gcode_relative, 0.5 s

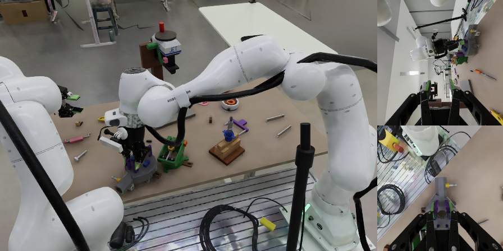R 268 247 90, -19 19 -96, 71 71 0, 39. L 485 396 230, -48 -88 0, 0 0 -100, 55. Camera -397 231 834, 72 -21 -66, -28 -96 0

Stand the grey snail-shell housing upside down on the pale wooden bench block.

T1 G91 G1 X0.7 Y-1.0 Z48.4 A0.0 B0.0 C0.2 S0.4
T2 G91 G1 X0.0 Y0.0 Z0.0 A0.0 B0.0 C0.0 S55.2
